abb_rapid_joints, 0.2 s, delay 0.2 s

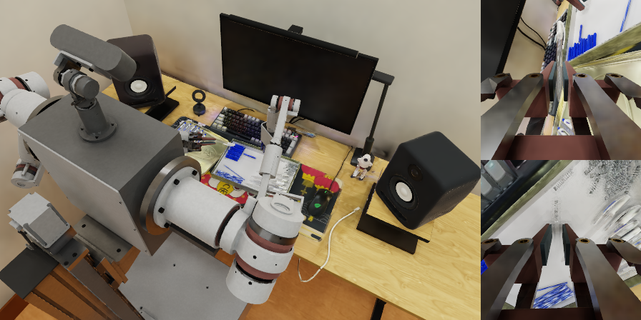R joints 140 -102 -100 -58 0 109 45, 536 -118 24, -1 0 -100, -49 -87 1, 15. L joints -75 -67 143 -117 44 30 13, 469 110 80, 77 -53 -35, -52 -20 -83, 8. Camera -233 -467 1081, 53 33 -78, 53 -85 0
T_ROB_R: MoveAbsJ [140.1,-102.3,-100.0,-57.8,-0.3,109.2,45.2], vmax, fine, tool0;
T_ROB_R: g_MoveTo 14.6;
T_ROB_L: MoveAbsJ [-75.4,-66.6,143.5,-117.1,44.4,29.8,12.6], vmax, fine, tool0;
T_ROB_L: g_MoveTo 7.8;

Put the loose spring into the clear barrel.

T_ROB_R: MoveAbsJ [140.2,-102.2,-100.1,-57.5,-0.2,108.8,45.0], vmax, fine, tool0;
T_ROB_R: g_MoveTo 14.1;
T_ROB_L: MoveAbsJ [-75.9,-66.7,143.9,-117.4,44.2,30.4,12.9], vmax, fine, tool0;
T_ROB_L: g_MoveTo 0.0;
